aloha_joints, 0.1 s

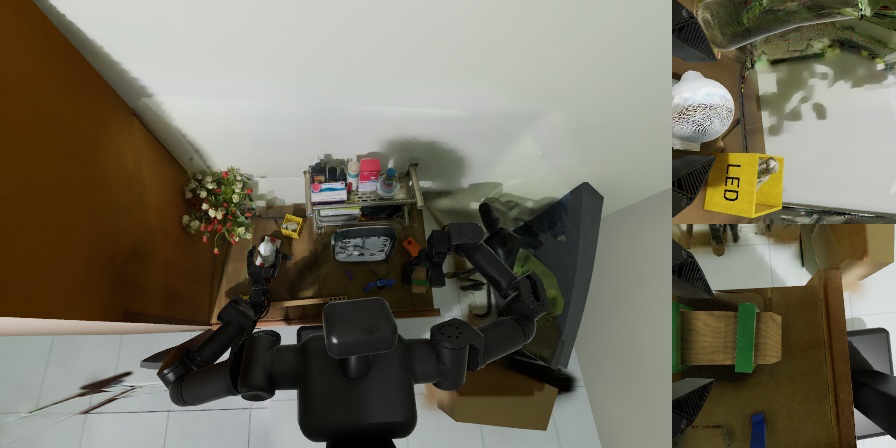R joints -41 -66 56 -98 23 -58 82, 289 -312 86, -18 3 -98, 10 100 1, 72. L joints 22 61 -26 -111 42 -14 32, 420 318 79, 93 -3 -36, -7 -99 -10, 83. Camera 72 40 1344, 33 -1 -94, -4 -100 0
[0.392, 1.057, -0.455, -1.930, 0.737, -0.252, 0.562, 0.80, -0.721, -1.156, 0.973, -1.709, 0.396, -1.007, 1.429, 0.70]

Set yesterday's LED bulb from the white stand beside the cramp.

[0.359, 1.022, -0.468, -1.891, 0.728, -0.247, 0.541, 0.81, -0.721, -1.156, 0.973, -1.709, 0.396, -1.007, 1.429, 0.70]
